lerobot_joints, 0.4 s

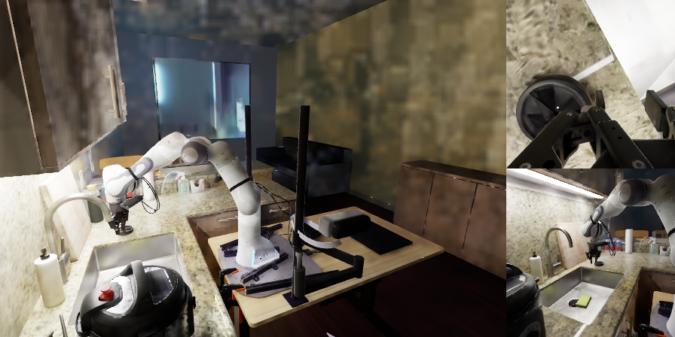R joints -26 31 -5 -96 5 127 -1, 584 -335 208, -1 2 -100, 52 85 1, 42. Camera 448 1038 834, -40 -89 -24, -91 41 0
{"j1.pos": -25.8, "j2.pos": 30.9, "j3.pos": -5.0, "j4.pos": -96.2, "j5.pos": 5.1, "j6.pos": 126.9, "j7.pos": -0.8, "grip.pos": 48}

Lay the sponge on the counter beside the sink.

{"j1.pos": -15.8, "j2.pos": 26.2, "j3.pos": -5.5, "j4.pos": -114.1, "j5.pos": 9.7, "j6.pos": 137.8, "j7.pos": 29.9, "grip.pos": 100}
